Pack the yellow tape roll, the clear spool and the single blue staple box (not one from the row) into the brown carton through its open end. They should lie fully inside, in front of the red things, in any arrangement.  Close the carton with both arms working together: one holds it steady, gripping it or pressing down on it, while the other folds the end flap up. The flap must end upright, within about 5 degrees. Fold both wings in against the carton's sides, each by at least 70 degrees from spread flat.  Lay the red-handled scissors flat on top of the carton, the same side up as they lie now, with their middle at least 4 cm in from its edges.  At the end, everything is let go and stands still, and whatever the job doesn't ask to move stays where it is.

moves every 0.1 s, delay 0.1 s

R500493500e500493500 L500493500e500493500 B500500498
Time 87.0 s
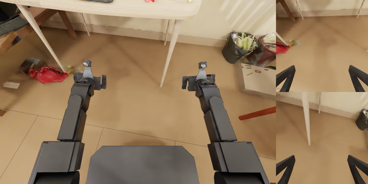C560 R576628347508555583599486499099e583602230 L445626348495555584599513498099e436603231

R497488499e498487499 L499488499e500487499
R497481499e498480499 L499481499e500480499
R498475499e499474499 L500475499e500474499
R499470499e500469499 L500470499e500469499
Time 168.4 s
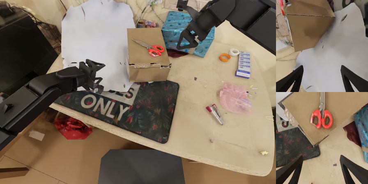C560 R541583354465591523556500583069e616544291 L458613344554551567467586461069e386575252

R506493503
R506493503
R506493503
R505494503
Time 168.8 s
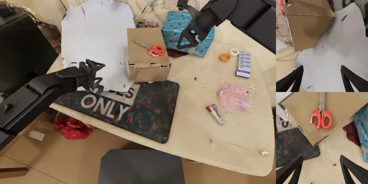C560 R541582354465591524556500583069e616544291 L458613344554551567467586461069e386575252

R504496501
R502498501
R501498500
hold
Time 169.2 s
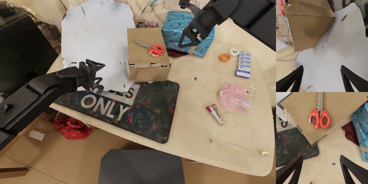C560 R542581355466591524557500582069e617543290 L458613344554551567467586461069e386575252

hold
hold
hold
hold
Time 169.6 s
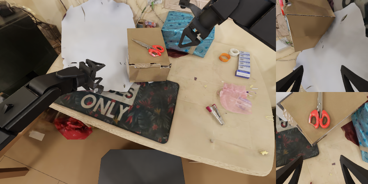C560 R542581355466591524557500582069e617543290 L458613344554551567467586461069e386575252

hold
hold
hold
hold
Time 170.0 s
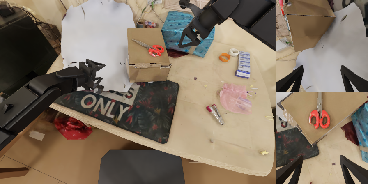C560 R542581355466591524557500582069e617543290 L458613344554551567467586461069e386575252

hold
hold
hold
hold
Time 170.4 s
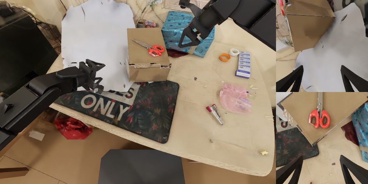C560 R542581355466591524557500582069e617543290 L458613344554551567467586461069e386575252

done
